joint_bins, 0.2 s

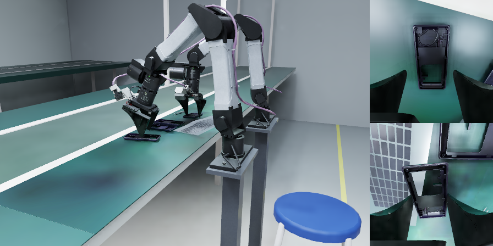R joints 17 99 62 -50 -14 -74, 281 -138 34, -1 24 -97, 100 2 -1, 56. L joints -12 98 60 -30 -10 -23, 342 170 39, 39 9 -92, 22 -98 0, 79. Camera -227 1099 348, 39 -88 -26, -91 -40 0

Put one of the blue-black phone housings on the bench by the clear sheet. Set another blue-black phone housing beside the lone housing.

128 128 128 128 128 128 42 128 128 128 128 128 128 234
